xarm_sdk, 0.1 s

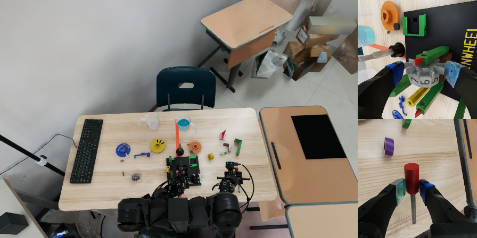R 232 -314 83, 53 -47 -70, -18 -88 45, 18. L 245 -36 91, 58 -23 -78, -81 -4 -59, 56. Camera -87 -10 1242, 50 0 -87, -3 -100 -2
right.set_servo_cartesian([232.0, -314.1, 83.3, 147.6, -33.5, 7.5])
right.set_gripper_position(166)
left.set_servo_cartesian([245.3, -35.7, 91.4, -143.2, -12.0, -96.1])
left.set_gripper_position(518)

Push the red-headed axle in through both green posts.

right.set_servo_cartesian([225.0, -321.3, 84.3, 137.7, -27.9, 26.9])
right.set_gripper_position(35)
left.set_servo_cartesian([245.2, -35.7, 91.4, -143.2, -12.0, -96.1])
left.set_gripper_position(391)
